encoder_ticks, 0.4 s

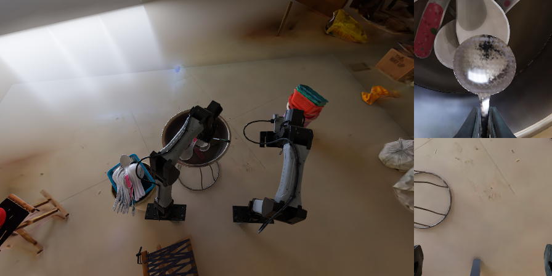R joints -13 78 99 -85 -6 -11, 273 -278 682, 46 0 -89, -1 -100 0, 98. L joints -34 109 118 -85 -1 -100, 330 11 604, 19 -12 -97, 89 -40 23, 10. Camera -133 8 1352, 52 2 -85, 3 -100 0
1901,2931,3174,1082,1985,1919,98,1665,3293,3391,1076,2040,914,10

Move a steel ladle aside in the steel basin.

1901,2931,3174,1082,1985,1919,98,1610,3256,3224,1240,2103,811,0
